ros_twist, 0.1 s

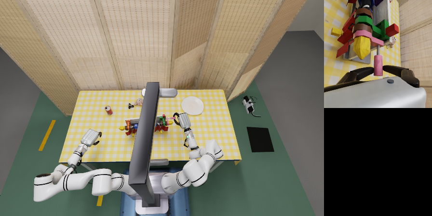R 474 -175 198, 49 68 -55, 71 6 70, 15, tips -8 80 131, -5 120 138, -14 89 85, -32 88 81, -51 93 79. L 330 372 192, 19 -32 -93, 87 -38 31, 25, tips 12 71 134, 16 120 140, 20 86 84, 37 87 77, 56 94 73. Camera -163 -44 1365, 53 -3 -85, -5 -100 1

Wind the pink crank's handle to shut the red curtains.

right_twist: {linear: {x: -0.032, y: -0.003, z: 0.055}, angular: {x: 0.00, y: 0.00, z: 0.00}}
right_gripper: {position: 0.000}
right_thumb: {thumb_x: 0.000, thumb_y: 0.000, thumb_z: 0.000}
right_index: {index_x: 0.000, index_y: 0.000, index_z: 0.000}
right_middle: {middle_x: 0.000, middle_y: 0.000, middle_z: 0.000}
right_ring: {ring_x: 0.000, ring_y: 0.000, ring_z: 0.000}
right_little: {little_x: 0.000, little_y: 0.000, little_z: 0.000}
left_twist: {linear: {x: 0.000, y: 0.000, z: 0.000}, angular: {x: 0.00, y: 0.00, z: 0.00}}
left_gripper: {position: 0.030}
left_thumb: {thumb_x: 0.000, thumb_y: 0.000, thumb_z: 0.000}
left_index: {index_x: 0.000, index_y: 0.000, index_z: 0.000}
left_middle: {middle_x: 0.000, middle_y: 0.000, middle_z: 0.000}
left_ring: {ring_x: 0.000, ring_y: 0.000, ring_z: 0.000}
left_little: {little_x: 0.000, little_y: 0.000, little_z: 0.000}
